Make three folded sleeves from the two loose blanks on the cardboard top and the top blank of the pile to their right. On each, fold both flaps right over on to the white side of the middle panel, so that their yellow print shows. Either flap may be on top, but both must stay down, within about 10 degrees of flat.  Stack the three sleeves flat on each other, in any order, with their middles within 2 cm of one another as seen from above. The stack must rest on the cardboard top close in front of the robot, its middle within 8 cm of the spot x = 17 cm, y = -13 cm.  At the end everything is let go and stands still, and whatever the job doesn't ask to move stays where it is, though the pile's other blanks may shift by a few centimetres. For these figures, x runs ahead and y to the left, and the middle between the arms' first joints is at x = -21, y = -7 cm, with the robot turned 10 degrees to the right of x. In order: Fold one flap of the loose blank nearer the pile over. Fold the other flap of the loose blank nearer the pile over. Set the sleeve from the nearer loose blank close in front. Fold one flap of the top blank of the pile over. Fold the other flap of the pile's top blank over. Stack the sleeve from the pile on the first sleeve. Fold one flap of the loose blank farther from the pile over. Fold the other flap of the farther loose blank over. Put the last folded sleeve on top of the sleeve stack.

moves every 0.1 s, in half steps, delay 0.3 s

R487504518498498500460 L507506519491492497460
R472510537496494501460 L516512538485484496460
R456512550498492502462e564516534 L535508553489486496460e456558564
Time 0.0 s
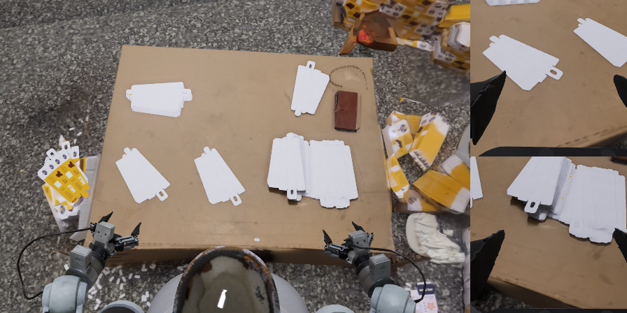C569 R579791308478561576596502527093e563752167 L419787313526559576595498469093e405732166

R452518553498494502481e564514534 L542512556489488496460e404516581
R449522545496494501492 L539516550489490496460
R447520545496494503500 L542522546488490498460
R444522544496494503500e631466543 L542526546488488498471e420512613
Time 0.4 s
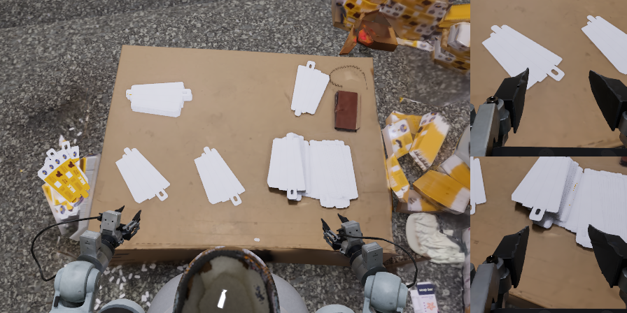C569 R572794316475563574595503530048e573754173 L423791322518566572598493482043e396740178

R447532535494492499500 L542524544489490498486
R443532534496492499500 L539526542489490496500
R443530536496494501500 L542528544487488496500e484544608
R443530534496494503500e561502571 L540528544488488498500e495546606
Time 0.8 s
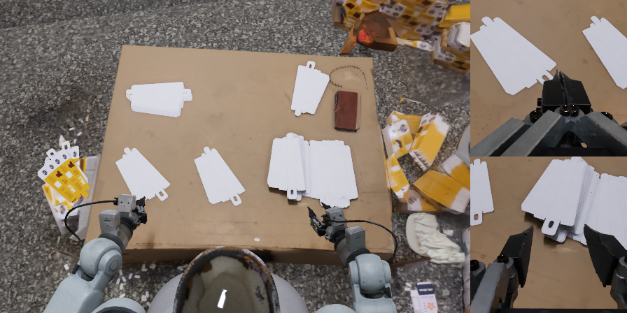C569 R563797325472563572595505532045e589753180 L430795330514572568599490491000e380743197

R445532534496494501500e549506573 L541528542489490498500
R442534532496494499500 L543532541489488496500
R442530530496494501500 L543532539487488496500e533548586
R442530530496494503500e518518570 L543530539487488496500e527536589
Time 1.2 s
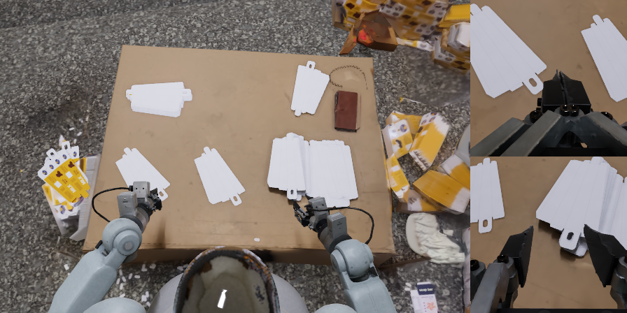C569 R550803333469565569593507535045e603754195 L439801340509578562599487502000e380755220

R444534532496494501500e514518573 L541532542489488498500
R446536529496494499500 L543534537489488496500
R446536529496494501500 L540536536487486496500e537522577
R442536530 L541536538488486498500e528510584
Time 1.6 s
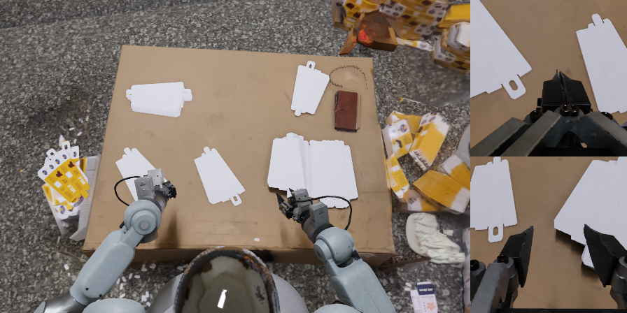C569 R538809340466566567592509539045e605759209 L448807348506583556598485512000e388765236

R446536529496496501500 L538536536488488498500
R443538526496494501500e492516564 L540540532487488496500
R446538529 L538542534488486498500e536504569
R445540525496496501500 L538542532486486498500e527492575
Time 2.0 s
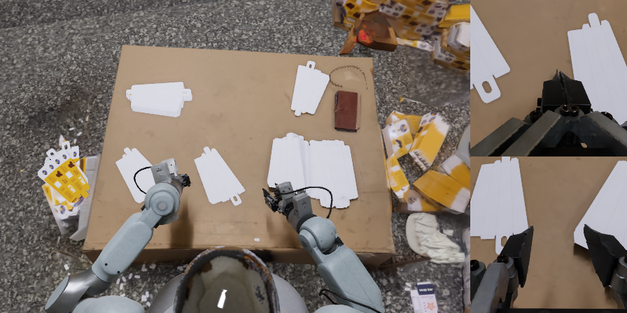C569 R528815345463567564591510541045e603764220 L455813354503587550596484522000e396770249

R445540525496494501500e486514561 L534540533486488498500
R448542527496496501500e491506566 L536544533488486498500
R452544526496496499500 L533546529488486498500e536492557
R449546525496494501500 L531550527488488498500e526486559
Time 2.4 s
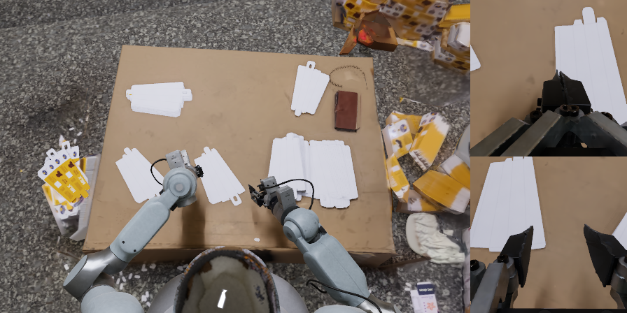C569 R517822350461568562589511544045e599769231 L464821361501591542593484532000e405771262

R455542524 L523546529488488498500
R465540520498498500500e492498552 L522542521489490498500
R470532515498498500500e503490554 L515534518492490499500
R484530515 L510530512496494501500e505486528
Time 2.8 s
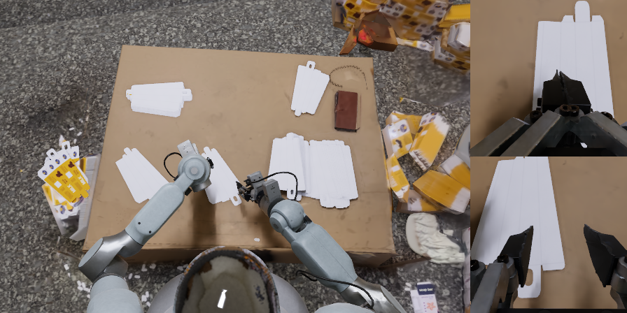C569 R505831356458569559587513547045e595771243 L472831367500595533589485543000e413771274

R490526512 L506524509e490482524
R489522508 L497520507
R491516508e507488529 L501516506
R493514505e512484535 L503514504
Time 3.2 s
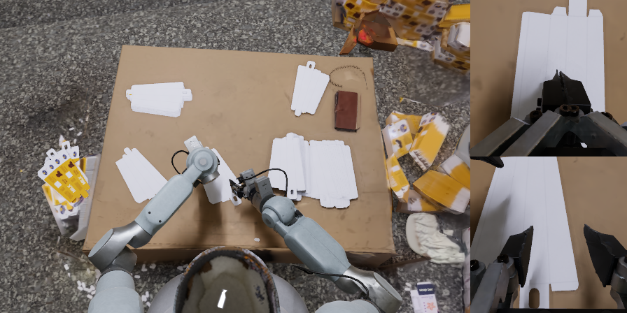C569 R501836359457569558587514548045e594770250 L475836370500596530587486547000e418770278

R499512506 L505512503e492488513
R499514504 L503510504e489486516
R497512505 L499508506
R493512505e504490524 L501510504
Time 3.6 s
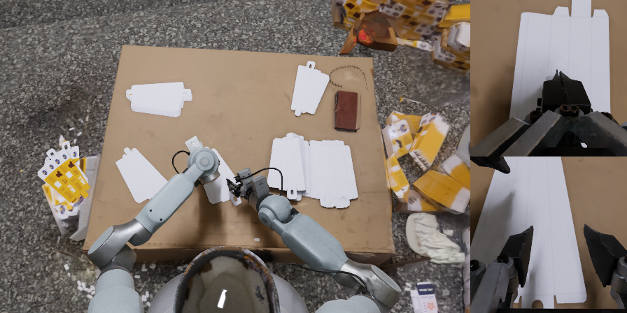C569 R498839361457569558587514548045e594769255 L476840371499596529587486547000e417769280

R494508503e509486527 L503508504
R504506501 L500504502
R506504501 Le491492508
R504502499 Le491492508
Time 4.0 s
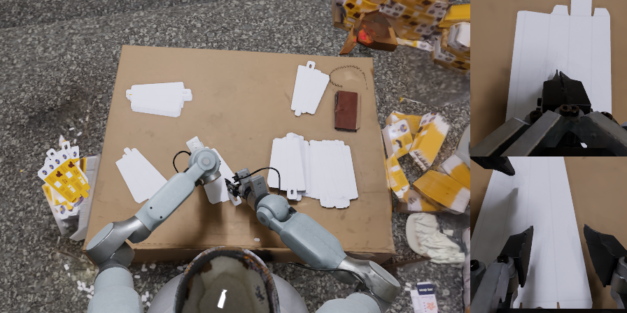C569 R497840362457569558587514548045e594769257 L476842371499596529587487547000e416767282

R504502499
hold
hold
hold
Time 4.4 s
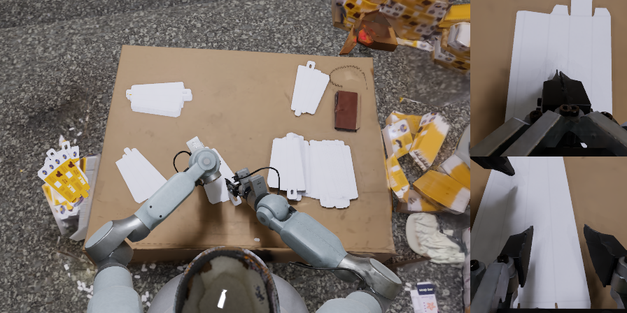C569 R497840362457569558587514548045e594768258 L476842372499596529587487547000e416766283

R502508502 L500506500
R504516501 L500514500500502500500
R506518501 L500518498
R502514498 L497518494
R499512496e506492511 L497514492e490492504
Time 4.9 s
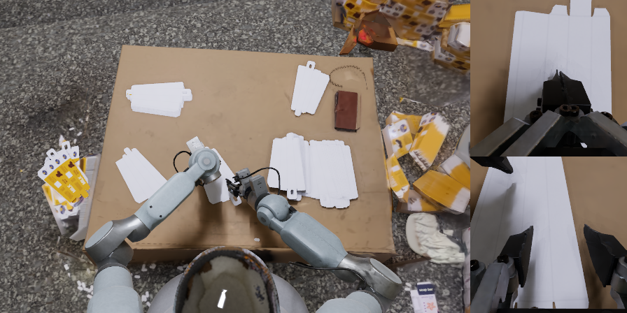C569 R498842362457569558587514547045e595768258 L476843372499595530587486547000e416766283

R499512494e506490513 L497512494e489490506
R503510495 L496510499
R503508495 L495510495
R501506496 L494512491
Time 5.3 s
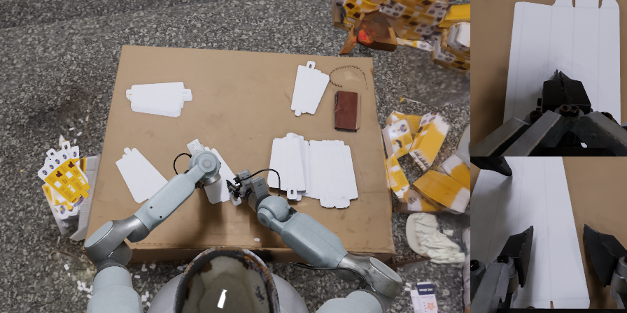C569 R498844361457569558587514548045e595767259 L476846371499596530587486546000e415766282

R501506496 L494512491
R501506496 L494512491
R501506496e503494508 L494512491
R501506496e503494508 L494512491
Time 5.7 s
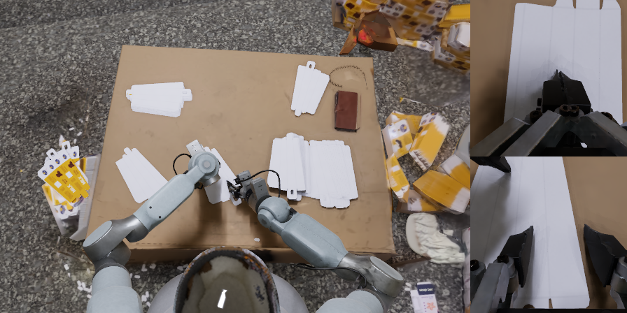C569 R498845361457569558587514548045e596766260 L476846371500595530587485546000e414766283

R503506495 L494512491
R502506498 L494512491
R502506498 L494512491
R502506498 L494512491
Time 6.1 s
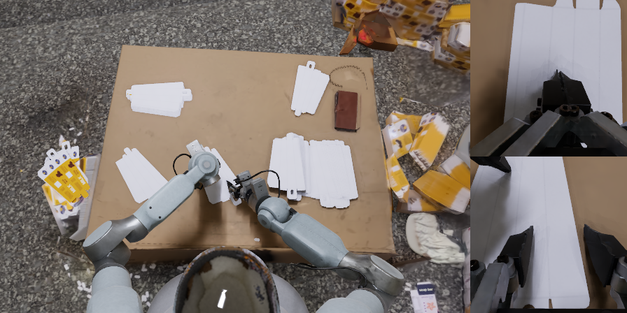C569 R498845361457569558587514548045e596766260 L476846371500595530587485546000e414766283

R502506498 L494512491
R499504494 L494510491
R494502491 L495510493
R492502487 L495510493
R489502484 L494510491
R487502482 L494510491
R487500480 L495510493e491492506
R487498484e506494509 L495510493e489490508
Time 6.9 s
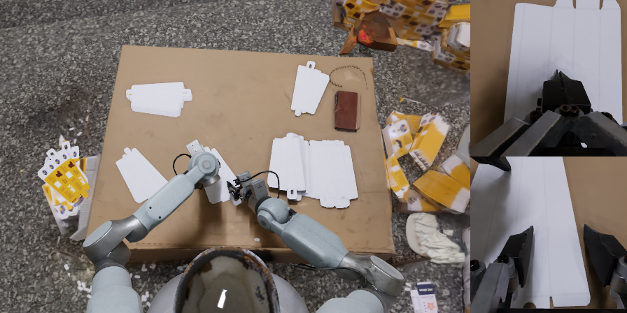C569 R498845360458569559587513547045e596766260 L476846371500595530587485546000e414765283

R488498490e506490513 L495510493
R484480489 L495510493
R479462485 L495510493
R492466499 L495510493
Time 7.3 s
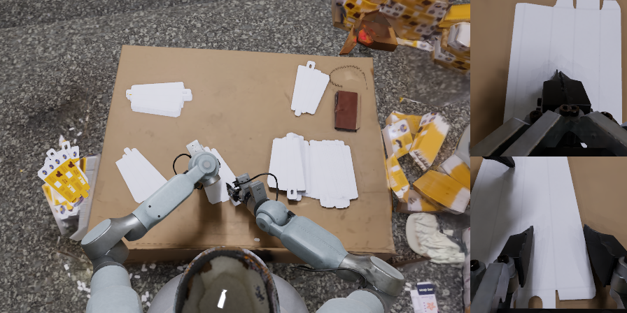C569 R498845359458569559587513547045e597766260 L476846371500595530587485546000e413765284

R510480512 L495510493
R513496514 L495510493
R511504514 L495510493
R497504509 L495510493e491490508
